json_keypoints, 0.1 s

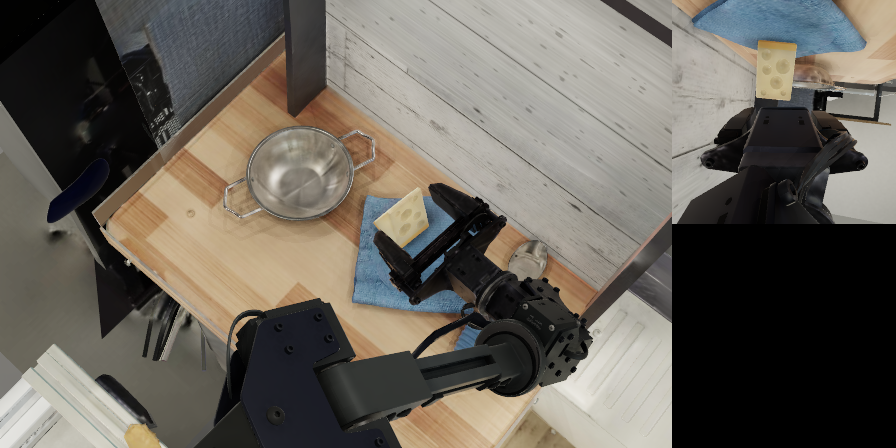R 344 13 83, 16 93 -33, -99 13 -11, 55. Camera 96 -122 764, 28 25 -93, 66 -75 0
{"arm": {"points": [325.7, -99.3, 122.1, 381.5, 7.7, 86.6, 307.4, 17.3, 78.6]}}

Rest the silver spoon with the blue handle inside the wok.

{"arm": {"points": [328.2, -93.5, 150.7, 379.9, 11.5, 104.5, 306.5, 12.6, 86.6]}}
